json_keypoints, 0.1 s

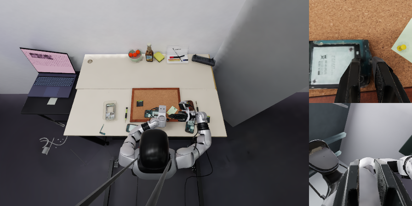R 226 -88 268, -15 89 43, 36 46 -81, 18. L 331 -46 32, 64 -5 -77, -7 -100 1, 14. Camera -46 -2 1002, 44 1 -90, 1 -100 -1
{"right": {"points": [244.5, -194.9, 216.2, 219.1, -97.2, 284.0, 232.8, -79.5, 252.7]}, "left": {"points": [254.1, -39.7, 124.0, 329.5, -63.0, 32.0, 332.0, -28.8, 31.8]}}

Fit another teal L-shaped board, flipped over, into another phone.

{"right": {"points": [244.5, -194.6, 215.9, 218.8, -97.2, 284.1, 232.8, -79.1, 252.1]}, "left": {"points": [253.5, -37.9, 122.3, 329.6, -57.9, 30.4, 331.6, -28.3, 30.4]}}
